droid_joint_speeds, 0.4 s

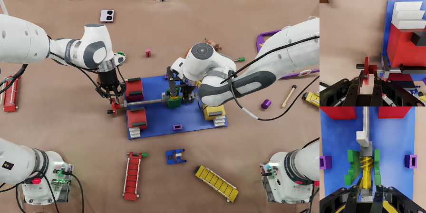R joints 11 21 39 -131 -22 150 -31, 328 -88 75, 0 8 -100, 99 16 1, 33. L joints -22 13 -14 -134 -20 124 -30, 290 233 86, -50 -7 -86, 13 -99 0, 24. Camera -94 15 1027, 35 1 -94, 1 -100 -1

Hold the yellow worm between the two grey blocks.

[0.00, 0.00, 0.00, 0.00, 0.00, 0.00, 0.00, 0.62, -0.01, 0.00, 0.01, 0.00, 0.00, 0.00, 0.00, 0.72]
